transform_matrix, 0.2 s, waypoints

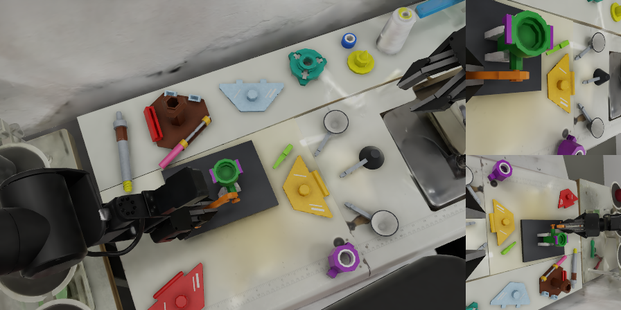R 317 -322 246, 6 70 -71, 100 -8 0, 35. L 323 25 59, -1 -65 -76, -100 4 -2, 8. Camera 148 47 799, 32 -14 -94, -39 -92 0
right matrix: 0.061 0.996 0.058 0.317 0.709 -0.084 0.700 -0.322 0.703 -0.001 -0.712 0.246; gripper: 0.035
left matrix: -0.044 -0.999 -0.010 0.323 -0.758 0.040 -0.651 0.025 0.651 -0.021 -0.759 0.059; gripper: 0.008

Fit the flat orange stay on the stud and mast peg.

right matrix: 0.063 0.996 0.059 0.317 0.709 -0.086 0.700 -0.322 0.703 -0.002 -0.711 0.246; gripper: 0.036
left matrix: -0.044 -0.999 0.002 0.324 -0.797 0.034 -0.603 0.024 0.602 -0.028 -0.798 0.057; gripper: 0.000
